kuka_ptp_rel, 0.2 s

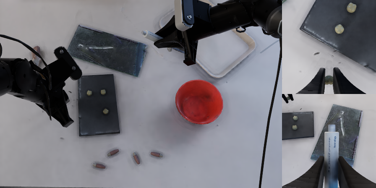R joints 0 122 -84 59 65 -116, 408 -67 114, 2 77 -63, 100 0 4, 16. L joints -26 96 -42 -22 23 50, 282 156 37, 23 -20 -95, -80 -59 -7, 10. Camera 4 8 704, 41 -5 -91, 2 -100 6

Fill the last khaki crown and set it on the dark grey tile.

R: GRIP(0.0)
L: PTP_REL {A1 -0.82, A2 2.06, A3 -4.07, A4 5.34, A5 5.53, A6 1.13}
L: GRIP(4.0)
